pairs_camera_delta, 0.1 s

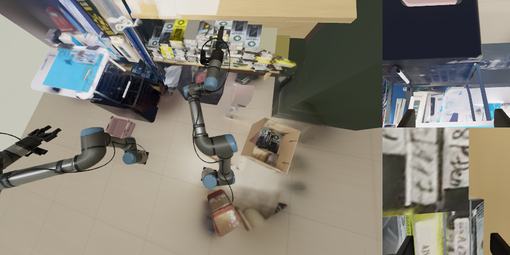R 175 -542 621, 19 -98 0, -17 -4 -98, 84. L -963 0 758, 25 -68 68, -97 -21 15, 87. Camera 1184, -13 -20 -97

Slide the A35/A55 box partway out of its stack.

R: position x=+1 y=+1 z=-4 rotation rx=+0.1 ry=-0.2 rz=+0.1 grip=-1
